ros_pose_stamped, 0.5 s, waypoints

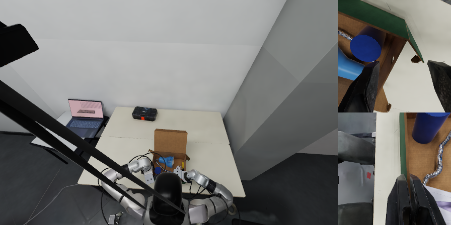R 196 -33 88, 2 72 -69, 100 -4 -1, 3. L 219 135 133, 7 1 -100, -35 94 -2, 54. Camera -79 -15 1034, 69 4 -72, 5 -100 0
right_pose: {position: {x: 0.1958, y: -0.0332, z: 0.0876}, orientation: {x: -0.664, y: -0.637, z: -0.278, w: 0.276}}
right_gripper: {position: 0.0026}
left_pose: {position: {x: 0.2195, y: 0.1353, z: 0.1327}, orientation: {x: -0.180, y: 0.983, z: -0.002, w: 0.034}}
left_gripper: {position: 0.0537}

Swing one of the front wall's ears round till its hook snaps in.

right_gripper: {position: 0.0000}
left_pose: {position: {x: 0.2070, y: 0.1377, z: 0.1297}, orientation: {x: -0.213, y: 0.977, z: -0.004, w: 0.005}}
left_gripper: {position: 0.0546}
